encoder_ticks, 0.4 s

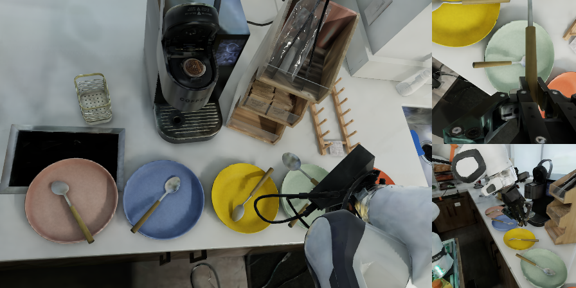R joints -31 -27 1 -147 -2 142 111, 415 -249 240, 28 -20 -94, 58 -75 33, 14. Camera 300 201 864, 36 -27 -89, -10 -96 25
1693,1741,2055,376,2029,3660,3314,14

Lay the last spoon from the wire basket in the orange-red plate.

1629,1918,1954,465,2119,3711,3347,0
